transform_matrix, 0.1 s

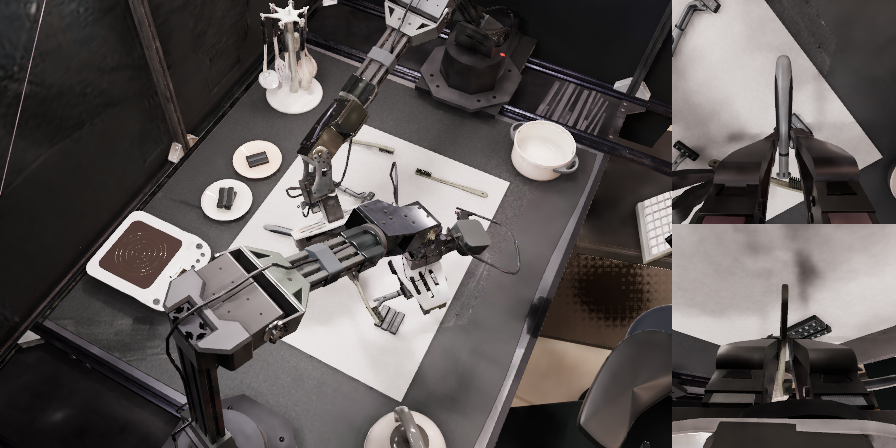R -20 114 58, -51 34 -79, -62 -78 6, 3. L -114 106 86, 3 -9 -100, -76 65 -8, 9. Camera -244 589 989, 27 -49 -83, -88 -48 0
right matrix: 0.593 -0.621 -0.512 -0.020 -0.522 -0.781 0.343 0.114 -0.613 0.064 -0.787 0.058; gripper: 0.003
left matrix: -0.650 -0.760 0.027 -0.114 -0.759 0.646 -0.085 0.106 0.047 -0.076 -0.996 0.086; gripper: 0.009

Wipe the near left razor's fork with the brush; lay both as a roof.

right matrix: 0.578 -0.643 -0.502 0.001 -0.561 -0.760 0.328 0.092 -0.593 0.092 -0.800 0.057; gripper: 0.000
left matrix: -0.646 -0.763 0.018 -0.119 -0.763 0.644 -0.066 0.110 0.039 -0.057 -0.998 0.085; gripper: 0.000
